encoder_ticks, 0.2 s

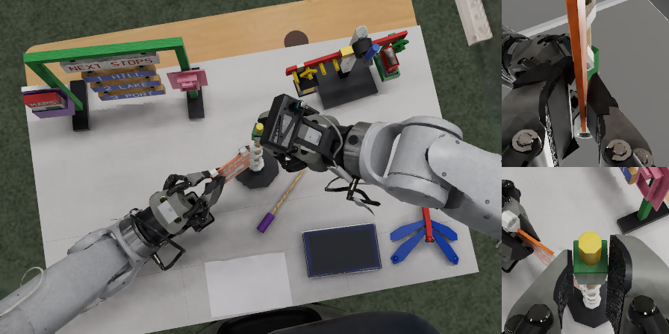R joints -41 -38 36 -117 -27 -6 39, 423 -26 298, 41 76 -51, 88 -48 -1, 18. L joints 37 -51 15 -74 -139 5 -66, 387 54 203, 41 -87 27, 90 43 2, 3. Camera 225 27 1186, 17 -3 -99, -17 -98 0
1579,1610,2457,713,1737,1974,2494,18,2471,1470,2214,1210,464,2105,1294,3

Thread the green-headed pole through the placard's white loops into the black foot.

1577,1609,2456,715,1736,1975,2494,0,2471,1470,2214,1210,464,2105,1294,0
